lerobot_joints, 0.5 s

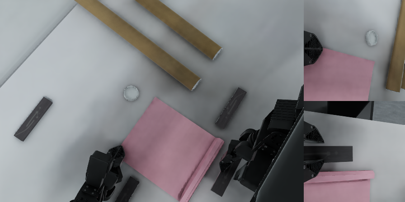R joints 8 -57 71 -157 46 68 54, 70 -72 67, -7 38 -92, 99 16 -1, 32. L joints 6 42 -28 -116 2 31 -39, 330 81 18, 25 -68 -69, -94 -34 0, 0. Camera 194 96 844, 19 -22 -96, -76 -66 0
{"right_j1.pos": 8.4, "right_j2.pos": -57.1, "right_j3.pos": 71.4, "right_j4.pos": -157.4, "right_j5.pos": 45.7, "right_j6.pos": 68.3, "right_j7.pos": 54.1, "right_grip.pos": 30, "left_j1.pos": 5.7, "left_j2.pos": 41.9, "left_j3.pos": -28.1, "left_j4.pos": -115.9, "left_j5.pos": 2.5, "left_j6.pos": 30.6, "left_j7.pos": -39.4, "left_grip.pos": 0}

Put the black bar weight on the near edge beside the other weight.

{"right_j1.pos": 26.3, "right_j2.pos": -80.9, "right_j3.pos": 40.3, "right_j4.pos": -159.0, "right_j5.pos": 8.9, "right_j6.pos": 50.4, "right_j7.pos": 30.0, "right_grip.pos": 17, "left_j1.pos": 5.8, "left_j2.pos": 41.8, "left_j3.pos": -28.3, "left_j4.pos": -115.6, "left_j5.pos": 2.4, "left_j6.pos": 31.2, "left_j7.pos": -39.3, "left_grip.pos": 0}
